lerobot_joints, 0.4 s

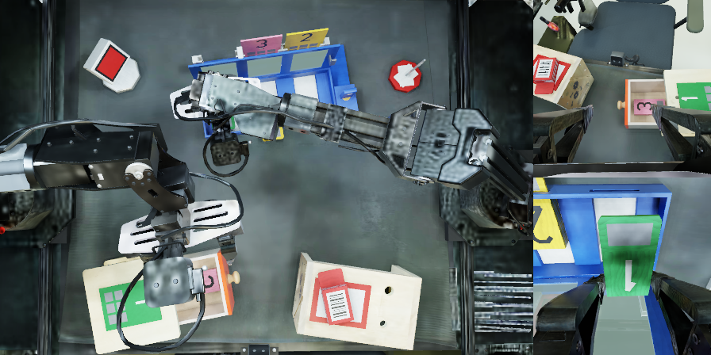R joints -16 43 -37 -10 77 -113, 187 74 82, 19 5 -98, -17 99 2, 44. L joints 6 -1 3 -42 80 89, -95 77 268, -65 -18 -74, -20 98 -7, 62. Camera -1 1 853, 5 -2 -100, 0 -100 2
{"right_j1.pos": -15.7, "right_j2.pos": 43.1, "right_j3.pos": -37.2, "right_j4.pos": -9.7, "right_j5.pos": 77.5, "right_j6.pos": -112.8, "right_grip.pos": 69, "left_j1.pos": 6.0, "left_j2.pos": -1.0, "left_j3.pos": 3.1, "left_j4.pos": -41.7, "left_j5.pos": 80.4, "left_j6.pos": 89.5, "left_grip.pos": 98}

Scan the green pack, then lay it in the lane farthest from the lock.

{"right_j1.pos": -16.3, "right_j2.pos": 44.2, "right_j3.pos": -35.0, "right_j4.pos": -9.7, "right_j5.pos": 76.0, "right_j6.pos": -112.7, "right_grip.pos": 51, "left_j1.pos": 6.0, "left_j2.pos": -1.0, "left_j3.pos": 3.1, "left_j4.pos": -41.7, "left_j5.pos": 80.4, "left_j6.pos": 89.5, "left_grip.pos": 99}
